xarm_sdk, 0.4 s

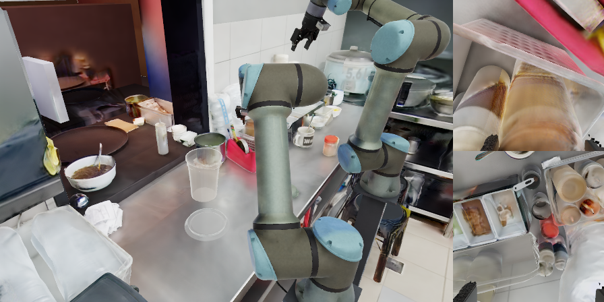R 506 -493 487, 36 -11 -93, 30 95 0, 87. L 608 -256 162, 15 -38 -91, 93 37 0, 66. Camera -100 873 732, 53 -70 -48, -80 -61 0
right.set_servo_cartesian([506.3, -492.8, 487.4, 179.9, 21.9, 162.4])
right.set_gripper_position(848)
left.set_servo_cartesian([608.0, -256.1, 162.4, 179.9, 23.8, 111.4])
left.set_gripper_position(637)

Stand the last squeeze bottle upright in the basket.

right.set_servo_cartesian([506.3, -492.8, 487.2, 179.8, 22.0, 162.5])
right.set_gripper_position(850)
left.set_servo_cartesian([607.9, -256.1, 185.2, 179.9, 23.8, 111.4])
left.set_gripper_position(718)
